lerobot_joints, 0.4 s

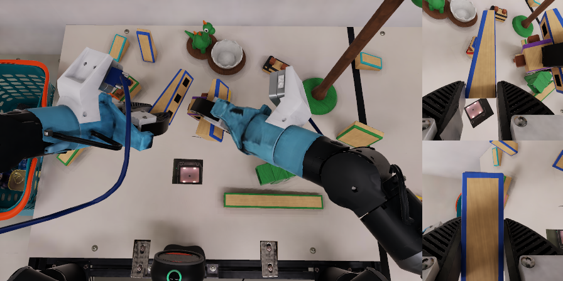R joints 30 72 -56 43 28 24, 294 -11 241, 50 70 -51, -8 -55 -83, 31. L joints -22 74 -65 -29 51 15, 296 79 223, 41 -56 -72, -47 -80 36, 31. Camera 117 -22 690, 28 1 -96, 1 -100 0
{"right_j1.pos": 30.4, "right_j2.pos": 72.1, "right_j3.pos": -56.1, "right_j4.pos": 43.2, "right_j5.pos": 28.3, "right_j6.pos": 24.2, "right_grip.pos": 33, "left_j1.pos": -22.0, "left_j2.pos": 73.9, "left_j3.pos": -65.1, "left_j4.pos": -29.3, "left_j5.pos": 51.1, "left_j6.pos": 14.8, "left_grip.pos": 33}

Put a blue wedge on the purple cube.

{"right_j1.pos": 30.6, "right_j2.pos": 72.0, "right_j3.pos": -56.2, "right_j4.pos": 43.2, "right_j5.pos": 28.1, "right_j6.pos": 24.4, "right_grip.pos": 0, "left_j1.pos": -23.6, "left_j2.pos": 73.5, "left_j3.pos": -64.9, "left_j4.pos": -28.6, "left_j5.pos": 50.5, "left_j6.pos": 12.2, "left_grip.pos": 0}
